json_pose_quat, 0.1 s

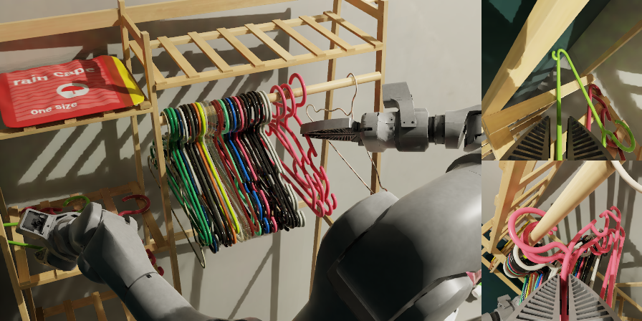R 561 -174 210, 80 58 -19, 27 -62 -74, 8. L 764 346 21, 79 10 -60, 50 -68 54, 23. Camera -220 573 824, 68 -50 -54, -59 -81 0
{"right": {"position": [0.561, -0.174, 0.210], "rotation": [0.429, -0.765, 0.086, -0.472], "gripper": 0.008}, "left": {"position": [0.764, 0.346, 0.021], "rotation": [0.134, 0.812, 0.377, 0.424], "gripper": 0.023}}

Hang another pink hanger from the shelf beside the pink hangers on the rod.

{"right": {"position": [0.562, -0.173, 0.205], "rotation": [0.432, -0.769, 0.093, -0.462], "gripper": 0.000}, "left": {"position": [0.769, 0.347, 0.017], "rotation": [0.132, 0.812, 0.378, 0.425]}}
